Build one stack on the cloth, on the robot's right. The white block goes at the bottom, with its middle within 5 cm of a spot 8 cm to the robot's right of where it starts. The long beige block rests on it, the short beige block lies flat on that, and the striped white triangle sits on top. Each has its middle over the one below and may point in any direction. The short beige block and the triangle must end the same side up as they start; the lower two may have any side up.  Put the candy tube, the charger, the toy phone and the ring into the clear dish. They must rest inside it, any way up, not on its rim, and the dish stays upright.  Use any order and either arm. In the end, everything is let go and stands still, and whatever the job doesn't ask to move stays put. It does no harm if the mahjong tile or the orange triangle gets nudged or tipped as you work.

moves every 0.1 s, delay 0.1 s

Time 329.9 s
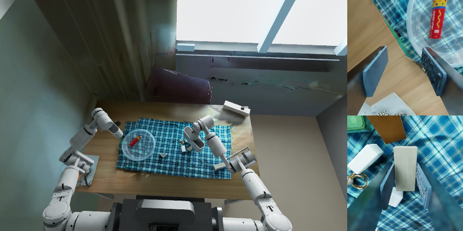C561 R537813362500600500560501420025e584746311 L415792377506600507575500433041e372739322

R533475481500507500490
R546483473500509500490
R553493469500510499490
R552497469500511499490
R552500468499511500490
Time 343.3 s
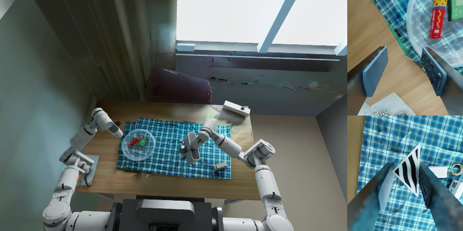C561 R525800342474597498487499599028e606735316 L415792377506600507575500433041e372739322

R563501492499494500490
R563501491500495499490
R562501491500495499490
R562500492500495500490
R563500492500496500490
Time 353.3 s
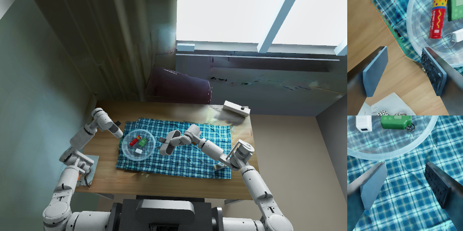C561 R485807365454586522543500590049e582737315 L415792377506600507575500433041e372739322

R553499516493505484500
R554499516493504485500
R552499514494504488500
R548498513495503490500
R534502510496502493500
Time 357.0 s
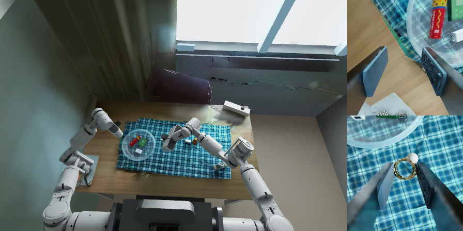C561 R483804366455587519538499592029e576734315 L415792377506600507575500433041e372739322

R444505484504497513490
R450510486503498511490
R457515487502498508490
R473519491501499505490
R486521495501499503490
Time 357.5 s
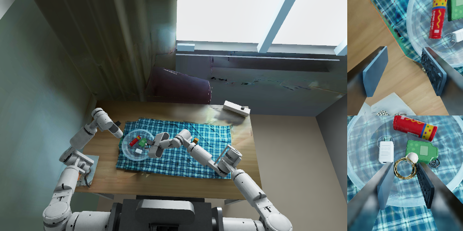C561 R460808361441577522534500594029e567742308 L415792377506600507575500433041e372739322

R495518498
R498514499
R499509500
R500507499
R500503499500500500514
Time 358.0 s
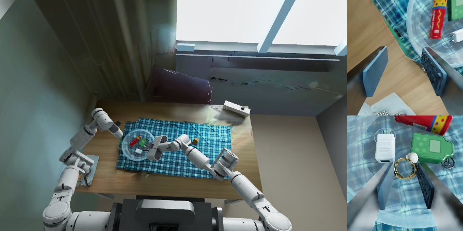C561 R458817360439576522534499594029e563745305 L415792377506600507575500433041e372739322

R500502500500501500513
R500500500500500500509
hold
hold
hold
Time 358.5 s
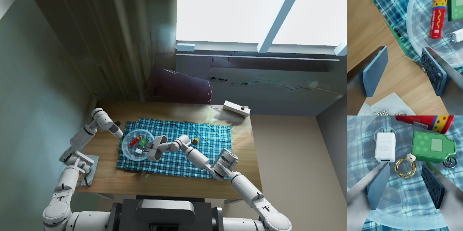C561 R458817360439576523534499594041e563745305 L415792377506600507575500433041e372739322

hold
R500490500
R500479500
R503462499
R507450497
R516456489
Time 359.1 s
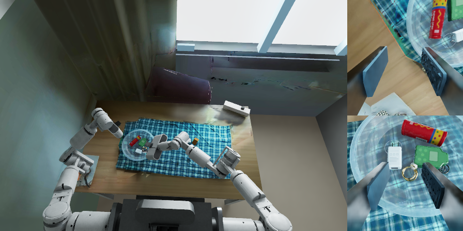C561 R458805358439576521534501594041e567743308 L415792377506600507575500433041e372739322

R525467483
R525484484
R520496487
R511500493
R504501499
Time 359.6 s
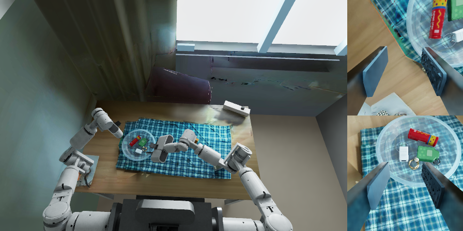C561 R467793351439576522533499594041e580742312 L415792377506600507575500433041e372739322

hold
hold
hold
hold
hold
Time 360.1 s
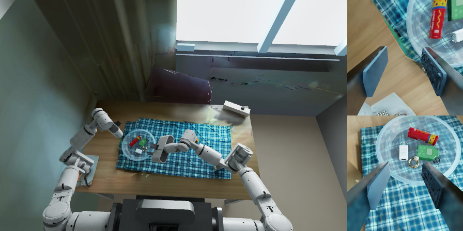C561 R468793350439576522533499594041e581742312 L415792377506600507575500433041e372739322

hold
hold
hold
hold
hold
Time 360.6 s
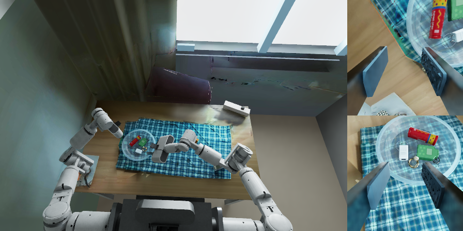C561 R468793350439576522533499594041e581742312 L415792377506600507575500433041e372739322

hold
hold
hold
hold
hold
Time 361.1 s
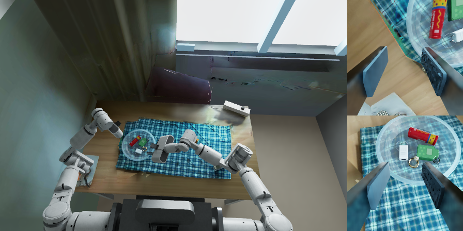C561 R468793350439576522533499594041e581742312 L415792377506600507575500433041e372739322

done
